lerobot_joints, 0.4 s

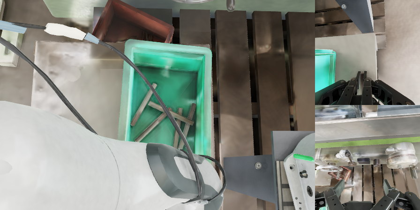R joints -2 -65 -10 -162 -5 126 -5, 346 -493 467, 49 2 -87, -4 -100 -4, 89. L joints -84 37 -16 -126 64 159 -63, -111 -87 16, 14 -15 -98, -99 5 -15, 12. Camera 1 -7 809, 18 -5 -98, 0 -100 5
{"right_j1.pos": -2.4, "right_j2.pos": -65.1, "right_j3.pos": -10.2, "right_j4.pos": -162.0, "right_j5.pos": -4.8, "right_j6.pos": 126.2, "right_j7.pos": -5.0, "right_grip.pos": 100, "left_j1.pos": -83.5, "left_j2.pos": 37.2, "left_j3.pos": -15.9, "left_j4.pos": -126.5, "left_j5.pos": 63.6, "left_j6.pos": 159.2, "left_j7.pos": -63.4, "left_grip.pos": 13}

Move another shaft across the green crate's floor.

{"right_j1.pos": -2.4, "right_j2.pos": -65.1, "right_j3.pos": -10.2, "right_j4.pos": -162.0, "right_j5.pos": -4.8, "right_j6.pos": 126.2, "right_j7.pos": -5.0, "right_grip.pos": 100, "left_j1.pos": -82.5, "left_j2.pos": 34.1, "left_j3.pos": -16.9, "left_j4.pos": -128.8, "left_j5.pos": 62.2, "left_j6.pos": 158.5, "left_j7.pos": -62.1, "left_grip.pos": 29}
